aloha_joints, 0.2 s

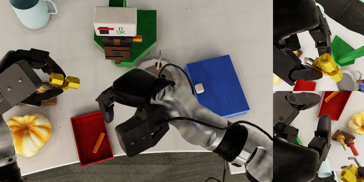R joints -29 -17 47 -4 -32 20 24, 246 61 117, -29 36 -89, 66 74 9, 21, tips 3 69 130, 2 98 125, -44 44 62. L joints -20 31 8 3 17 16 -46, 316 156 190, -14 -70 -70, -98 19 0, 17, tips 17 -70 128, 17 -91 131, -33 -36 59. Camera 65 55 777, 34 -6 -94, -18 -98 0
[-0.346, 0.541, 0.148, 0.058, 0.288, 0.284, -0.796, 0.18, 0.017, -0.070, 0.128, 0.017, -0.091, 0.131, -0.033, -0.036, 0.059, -0.499, -0.304, 0.812, -0.078, -0.560, 0.344, 0.416, 0.21, 0.003, 0.069, 0.130, 0.002, 0.098, 0.125, -0.044, 0.044, 0.062]

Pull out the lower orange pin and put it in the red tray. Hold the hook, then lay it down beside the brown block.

[-0.361, 0.536, 0.068, 0.070, 0.379, 0.273, -0.737, 0.00, 0.017, -0.070, 0.128, 0.017, -0.091, 0.131, -0.033, -0.036, 0.059, -0.390, -0.382, 0.702, -0.293, -0.545, 0.450, 0.429, 0.28, 0.004, 0.069, 0.130, 0.002, 0.098, 0.125, -0.044, 0.044, 0.062]
